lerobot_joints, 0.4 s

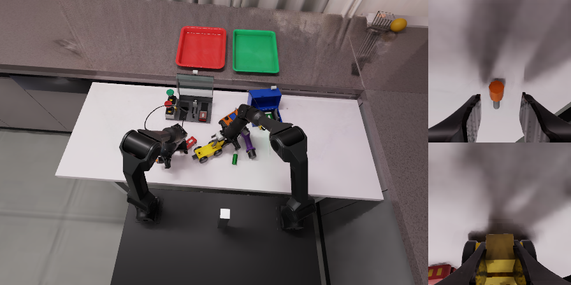R joints 29 127 -85 32 59 71, 309 2 32, -24 41 -88, -86 -52 0, 22. L joints -24 103 -44 23 56 34, 215 281 35, -13 46 -88, -96 -27 1, 35. Camera -179 37 995, 46 0 -89, 5 -100 2
{"right_j1.pos": 28.6, "right_j2.pos": 126.6, "right_j3.pos": -85.3, "right_j4.pos": 32.2, "right_j5.pos": 59.3, "right_j6.pos": 70.8, "right_grip.pos": 22, "left_j1.pos": -24.5, "left_j2.pos": 102.7, "left_j3.pos": -44.0, "left_j4.pos": 23.0, "left_j5.pos": 56.1, "left_j6.pos": 34.0, "left_grip.pos": 35}

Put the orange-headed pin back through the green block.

{"right_j1.pos": 28.6, "right_j2.pos": 126.6, "right_j3.pos": -85.3, "right_j4.pos": 32.2, "right_j5.pos": 59.3, "right_j6.pos": 70.8, "right_grip.pos": 0, "left_j1.pos": -22.7, "left_j2.pos": 104.6, "left_j3.pos": -42.3, "left_j4.pos": 24.3, "left_j5.pos": 51.5, "left_j6.pos": 33.6, "left_grip.pos": 36}
